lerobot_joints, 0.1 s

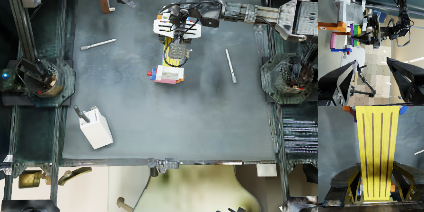R joints -15 15 -8 6 74 -101, 101 -14 161, -6 14 -99, 8 99 14, 54. L joints 62 28 0 -79 107 21, 227 116 231, -77 -64 0, 11 -14 98, 63. Camera -291 28 1039, 18 1 -98, -1 -100 -1
{"right_j1.pos": -15.2, "right_j2.pos": 15.4, "right_j3.pos": -7.9, "right_j4.pos": 5.9, "right_j5.pos": 74.4, "right_j6.pos": -100.9, "right_grip.pos": 85, "left_j1.pos": 61.6, "left_j2.pos": 28.2, "left_j3.pos": 0.1, "left_j4.pos": -79.1, "left_j5.pos": 107.4, "left_j6.pos": 20.6, "left_grip.pos": 100}

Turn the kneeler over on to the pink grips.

{"right_j1.pos": -16.7, "right_j2.pos": 22.4, "right_j3.pos": -17.7, "right_j4.pos": 9.6, "right_j5.pos": 84.3, "right_j6.pos": -106.1, "right_grip.pos": 20, "left_j1.pos": 61.6, "left_j2.pos": 28.2, "left_j3.pos": 0.1, "left_j4.pos": -79.1, "left_j5.pos": 107.4, "left_j6.pos": 20.6, "left_grip.pos": 100}
